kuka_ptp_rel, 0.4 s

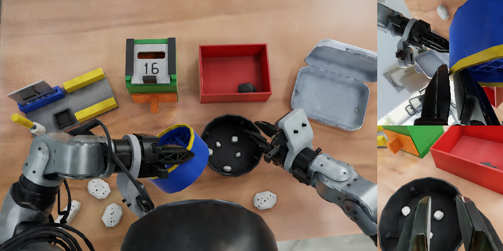R joints -2 -60 7 -33 65 27 8, 254 -118 87, 64 60 -49, 56 -79 -24, 23. L joints -42 51 -13 -21 18 -61 -59, 200 16 166, 8 -83 -55, 34 54 -77, 6. Camera 113 16 689, 25 -1 -97, -4 -100 0

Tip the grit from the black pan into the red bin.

R: PTP_REL {A1 -1.61, A2 0.88, A3 1.23, A4 0.22, A5 0.06, A6 1.72, A7 -3.80}
R: GRIP(24.4)
L: PTP_REL {A1 -3.13, A2 -0.45, A3 -0.75, A4 -3.76, A5 1.79, A6 -2.74, A7 -4.74}
L: GRIP(0.0)
